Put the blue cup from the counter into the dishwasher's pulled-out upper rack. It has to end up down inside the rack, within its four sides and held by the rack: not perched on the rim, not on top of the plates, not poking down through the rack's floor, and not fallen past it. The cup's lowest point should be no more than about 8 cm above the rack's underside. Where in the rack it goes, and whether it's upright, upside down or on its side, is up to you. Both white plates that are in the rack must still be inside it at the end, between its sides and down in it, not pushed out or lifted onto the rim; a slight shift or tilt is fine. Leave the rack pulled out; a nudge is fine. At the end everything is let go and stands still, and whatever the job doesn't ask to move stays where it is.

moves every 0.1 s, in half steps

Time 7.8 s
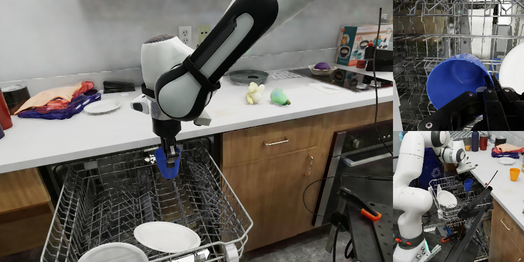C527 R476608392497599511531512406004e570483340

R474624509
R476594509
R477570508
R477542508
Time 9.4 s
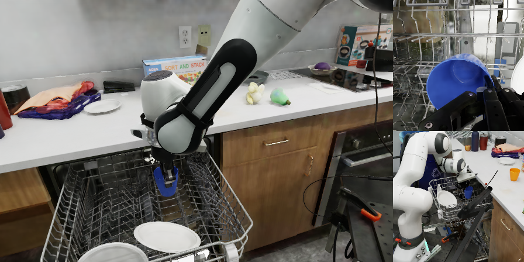C527 R473624393497599513529513405004e563494342

hold
R503498499
R503498499
R503498499
R503498499
R504498500
R504498500
R504498500
R504498500
R504498500
R504498500
R504498500
R506516501
R510532502
R512564503
R508592506
R501612507
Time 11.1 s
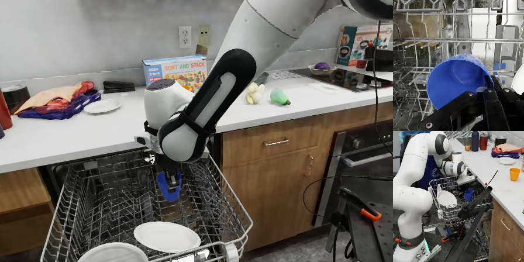C527 R475631393498599512529513405004e561497343

R497620507
R490612509
R482600512
R477582512
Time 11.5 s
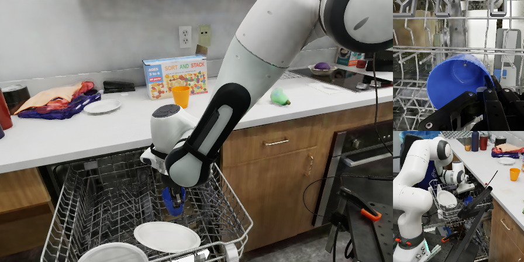C527 R477646392498599513530513405004e558505344

R477570512
R477554512
R480542511
R480528511
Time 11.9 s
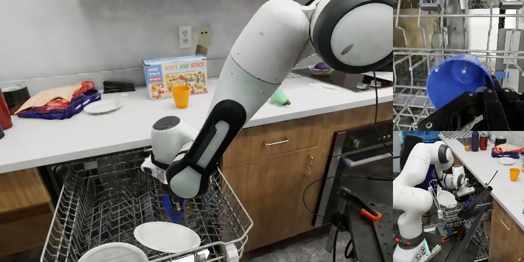C527 R476653392498599513530513405004e556511345

R483520510
R483514508
R486512507
R488512508
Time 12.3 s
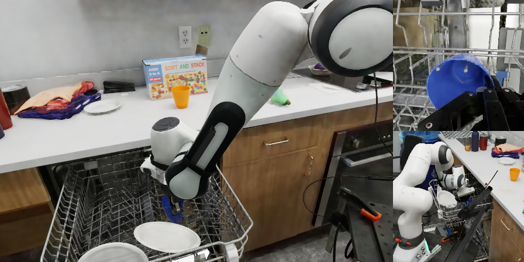C527 R476653393498599513530513405004e555512345

R489514506
R489514504
R491510500
R494506499
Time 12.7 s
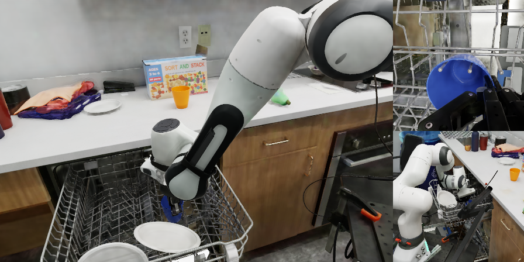C527 R475655394497599513529513405004e555514346

R496502498
hold
hold
hold
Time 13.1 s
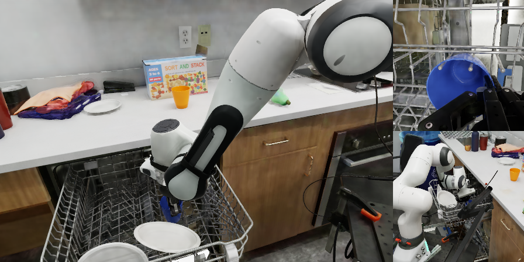C527 R474655394496599513529513405004e555515346

hold
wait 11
R503498499500500500518
R503498499500500500518
R503498499500500500517
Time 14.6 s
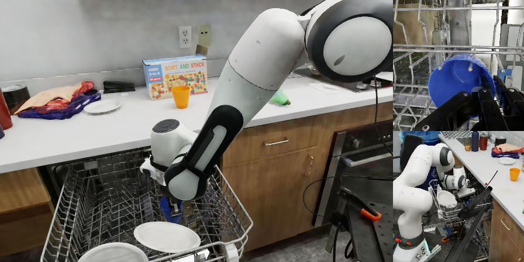C527 R474655394497599513529513405017e555514346

R503498499500500500508
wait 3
R500496500
hold
hold
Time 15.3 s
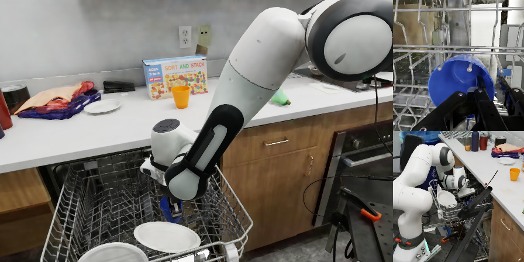C527 R474655394497599513529513405022e555514346

hold
R501486498
R502472496
R501442492
R503418488
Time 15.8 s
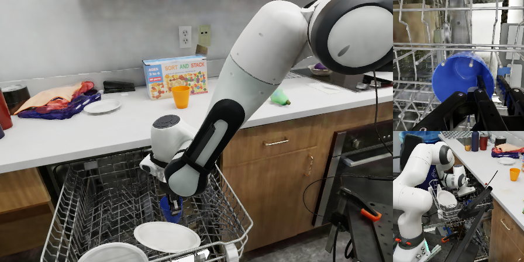C527 R474651394495599513529514405022e556510346

R508386482501500498540
R515364476499500497540
R521354472498500495540
R525352472499500493540
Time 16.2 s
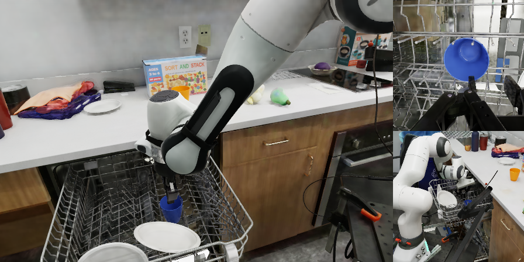C527 R472632392493599513529515405046e561498343

R528380475499502493540
R527408479499502493536
R523450486499502493528
R519480491499502493519
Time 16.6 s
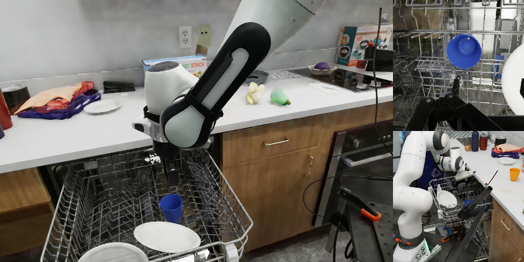C527 R474618389493599513529514406081e567487340

R515498496499502493510
R510504498499502493500
R505502498501502494500
hold
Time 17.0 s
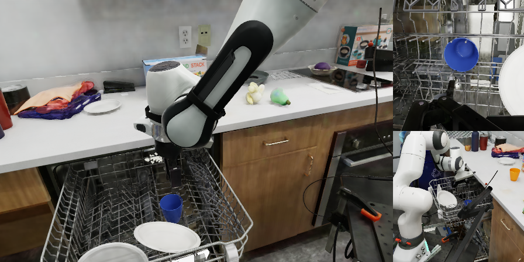C527 R476618389495599512530513405087e567487340

hold
R497496503
R494496504
R494498504
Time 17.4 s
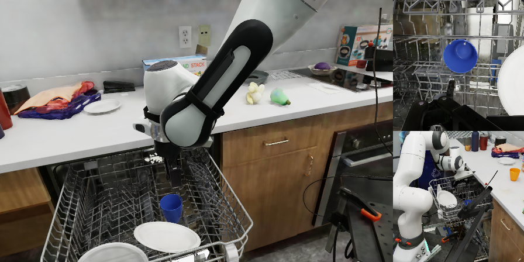C527 R476618388496599513529513405087e567487340

R496500505
R497502503
R499504502
R497506501
R498506499
R498506499
R498506499
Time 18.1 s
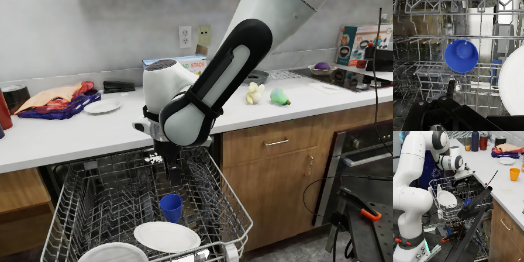C527 R476617389497599513529513405087e567487340

R497504501
hold
hold
hold
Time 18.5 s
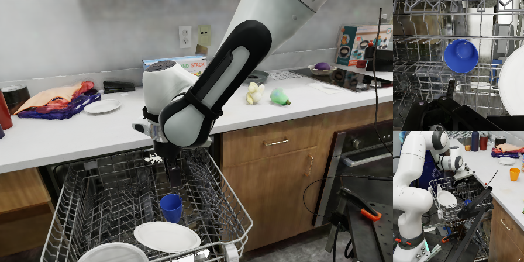C527 R476618389497599513529513405087e567487340

hold
hold
hold
hold
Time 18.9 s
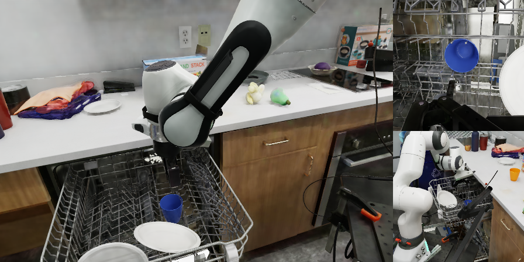C527 R475618389497599513529513405087e567487340

hold
hold
hold
hold
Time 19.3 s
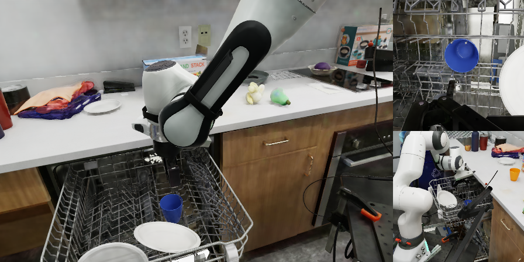C527 R475618389497599513529513405087e567487340

hold
hold
hold
hold
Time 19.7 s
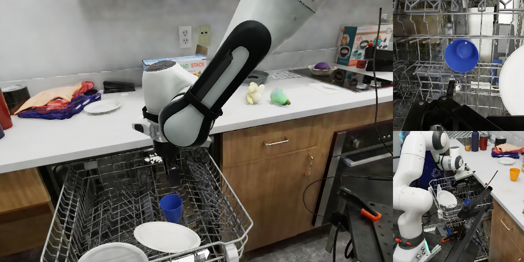C527 R475618389497599513529513405087e567487340

done
